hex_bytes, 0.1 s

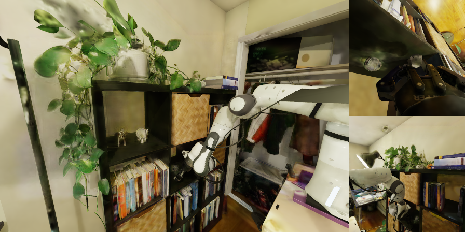R 36 616 777, -48 86 16, -32 0 -95, 34. Camera -46, 0 19 98, 100 -2 0

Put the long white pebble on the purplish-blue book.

800804804800800800FF9
